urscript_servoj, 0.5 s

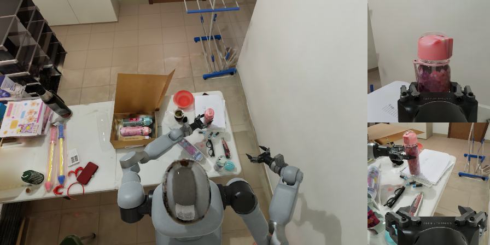R joints -109 63 84 114 14 -27 -66, 297 -448 194, 72 33 -61, 42 -91 -1, 102. L joints 26 -73 44 -65 -43 -9 8, 583 -222 140, 49 -86 -15, -87 -49 -4, 64. Camera -85 7 1404, 45 -3 -89, -8 -100 -1
servoj([-1.9098, 1.1020, 1.4732, 1.9912, 0.2463, -0.4736, -1.1600]) # right
rq_move(0) # right
servoj([0.4580, -1.2809, 0.7603, -1.1399, -0.7591, -0.1513, 0.1371]) # left
rq_move(95) # left

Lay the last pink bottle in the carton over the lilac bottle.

servoj([0.2360, -1.0064, 0.7632, -1.4699, -0.8640, 0.3254, 0.3529]) # left
rq_move(197) # left
